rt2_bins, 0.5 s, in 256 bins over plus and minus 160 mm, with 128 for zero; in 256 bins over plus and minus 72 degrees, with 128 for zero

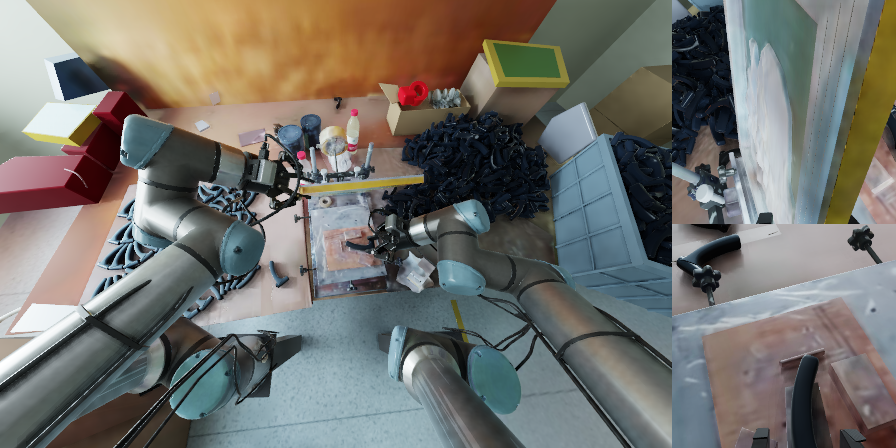R 339 -91 142, 11 58 -81, 98 -20 0, 42. L 422 100 341, 26 -67 -69, -82 22 -53, 36. Camera 106 29 741, 46 -1 -89, -1 -100 0

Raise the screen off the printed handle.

0 131 138 119 128 128 128 130 120 139 136 129 126 128 34
